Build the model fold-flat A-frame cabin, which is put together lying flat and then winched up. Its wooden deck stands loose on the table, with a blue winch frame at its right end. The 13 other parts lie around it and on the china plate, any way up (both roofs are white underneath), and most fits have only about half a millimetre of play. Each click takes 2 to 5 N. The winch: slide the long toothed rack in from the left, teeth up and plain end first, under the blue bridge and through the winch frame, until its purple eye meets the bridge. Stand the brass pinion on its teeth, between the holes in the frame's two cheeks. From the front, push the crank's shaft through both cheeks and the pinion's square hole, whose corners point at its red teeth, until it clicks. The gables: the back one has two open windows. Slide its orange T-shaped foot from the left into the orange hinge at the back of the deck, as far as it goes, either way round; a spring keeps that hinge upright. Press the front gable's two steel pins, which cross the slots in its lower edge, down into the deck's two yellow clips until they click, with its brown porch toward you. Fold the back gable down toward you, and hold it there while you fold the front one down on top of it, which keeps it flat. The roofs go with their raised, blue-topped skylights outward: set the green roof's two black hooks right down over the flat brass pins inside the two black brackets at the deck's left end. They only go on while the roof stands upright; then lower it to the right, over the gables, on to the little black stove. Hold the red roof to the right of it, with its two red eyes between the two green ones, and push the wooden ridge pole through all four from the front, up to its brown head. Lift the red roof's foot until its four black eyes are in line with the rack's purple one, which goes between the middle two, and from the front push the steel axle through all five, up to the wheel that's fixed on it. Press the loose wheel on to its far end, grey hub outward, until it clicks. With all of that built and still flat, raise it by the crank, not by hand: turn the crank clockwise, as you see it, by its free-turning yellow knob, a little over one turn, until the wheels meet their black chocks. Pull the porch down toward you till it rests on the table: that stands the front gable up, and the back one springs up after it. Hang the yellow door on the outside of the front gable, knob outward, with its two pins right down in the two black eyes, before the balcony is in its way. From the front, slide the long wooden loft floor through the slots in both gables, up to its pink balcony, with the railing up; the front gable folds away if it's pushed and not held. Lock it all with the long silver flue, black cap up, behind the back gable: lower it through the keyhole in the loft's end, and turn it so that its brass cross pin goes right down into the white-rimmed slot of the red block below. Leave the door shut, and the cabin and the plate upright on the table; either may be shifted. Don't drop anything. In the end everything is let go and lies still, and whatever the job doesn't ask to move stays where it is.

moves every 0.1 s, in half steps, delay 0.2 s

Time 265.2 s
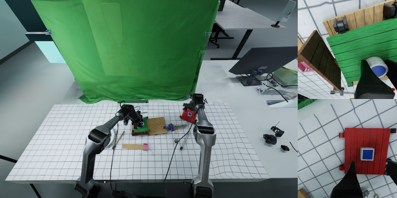C549 R583708397507598518590502457059 L483711371534594503515492598034

R507510499
R507510499
R505508498
R503504499
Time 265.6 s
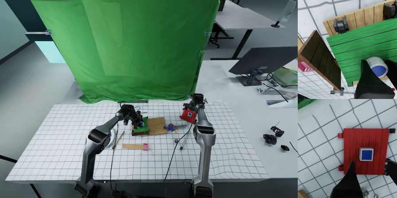C549 R583708397507598517590501456059 L483711371534594503515492599034

hold
hold
hold
L500500500500500500514
L500500500500500500513
